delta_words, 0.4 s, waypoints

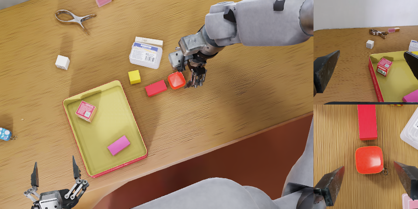R 70 1254 387, -31 94 -14, -41 1 91, 73. L -244 1076 120, -17 26 95, 98 -1 18, 88. Camera 1299, 0 97 23, 100 0 0

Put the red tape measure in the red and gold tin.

R left 10 down 25 near 2 tipaway 1 cw 1 open 1
